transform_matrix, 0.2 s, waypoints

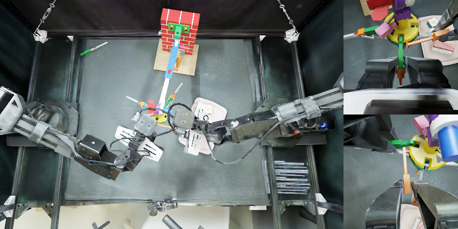R -51 -26 216, 17 70 -69, 97 -24 0, 8. L -52 50 194, 58 -34 -74, -51 -86 -1, 7. Camera -165 -10 877, 23 -1 -97, -1 -100 1
right matrix: 0.168 0.970 0.174 -0.051 0.667 -0.242 0.704 -0.026 0.726 -0.002 -0.688 0.216; gripper: 0.008
left matrix: 0.635 -0.505 0.584 -0.052 -0.377 -0.863 -0.336 0.050 0.674 -0.007 -0.739 0.194; gripper: 0.007

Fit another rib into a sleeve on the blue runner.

right matrix: 0.168 0.970 0.175 -0.051 0.667 -0.242 0.705 -0.026 0.726 -0.002 -0.688 0.216; gripper: 0.000
left matrix: 0.700 -0.504 0.506 -0.050 -0.398 -0.863 -0.311 0.047 0.594 0.016 -0.805 0.200; gripper: 0.000
